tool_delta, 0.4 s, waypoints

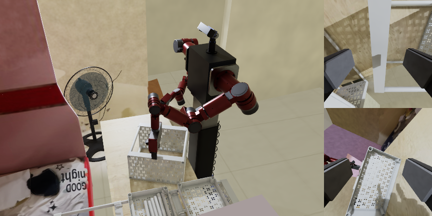R -46 1120 1581, -56 12 -82, -26 91 31, 78. L -33 1059 1136, 1 100 0, 16 0 99, 78. Camera 1286, 0 56 83, 100 0 0

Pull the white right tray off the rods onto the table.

R381432567520472543500 L500500500
